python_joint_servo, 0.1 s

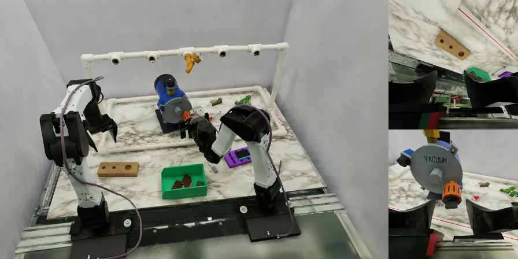R joints 40 113 37 78 27 -5, 402 -65 124, 97 23 2, 23 -97 8, 80. L joints 0 98 89 -81 0 -31, 277 291 170, 0 1 -100, 52 -85 0, 72. Camera -425 22 886, 71 -9 -70, -12 -99 0
right.servo_j([0.701, 1.978, 0.646, 1.356, 0.477, -0.092])
right.gripper.move(0.080)
left.servo_j([0.000, 1.703, 1.547, -1.416, 0.001, -0.542])
left.gripper.move(0.072)

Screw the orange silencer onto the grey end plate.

right.servo_j([0.715, 2.010, 0.700, 1.325, 0.514, -0.381])
left.gripper.move(0.073)
